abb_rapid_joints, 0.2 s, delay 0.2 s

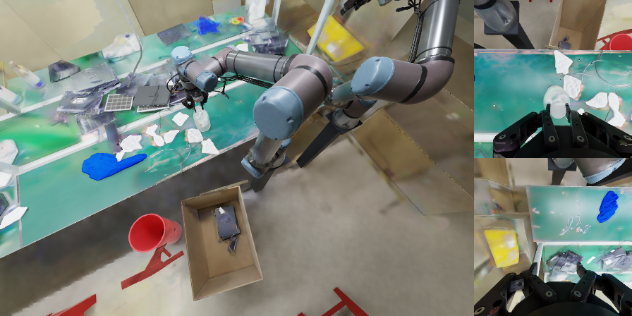R joints 46 -126 111 -93 -70 -40, 374 -321 1193, 46 3 -89, -1 100 3, 88. L joints 108 -94 117 -112 -89 19, 366 534 955, -1 1 -100, -1 100 1, 36. Camera -263 629 1728, 34 -17 -93, -46 -89 0
T_ROB_R: MoveAbsJ [45.6,-125.9,111.1,-93.5,-70.1,-40.4], vmax, fine, tool0;
T_ROB_R: g_MoveTo 87.6;
T_ROB_L: MoveAbsJ [108.3,-93.8,116.7,-112.3,-89.5,18.8], vmax, fine, tool0;
T_ROB_L: g_MoveTo 35.7;

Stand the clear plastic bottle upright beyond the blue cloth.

T_ROB_L: MoveAbsJ [108.3,-95.8,113.0,-106.8,-89.5,18.8], vmax, fine, tool0;
T_ROB_L: g_MoveTo 0.1;
